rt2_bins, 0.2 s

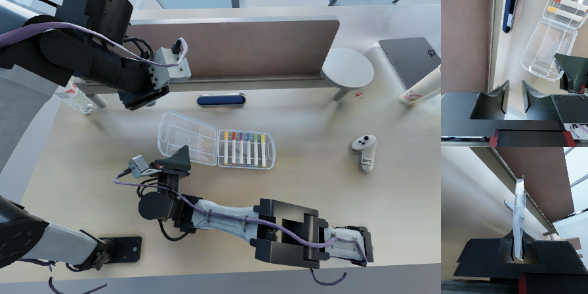R 281 117 117, 100 -4 0, -2 -64 77, 10. L 371 175 260, 38 -30 -87, -92 -25 -31, 30. Camera 89 11 625, 36 -2 -93, -4 -100 0

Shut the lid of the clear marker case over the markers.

0 125 121 138 156 126 129 255 126 133 136 117 121 152 121
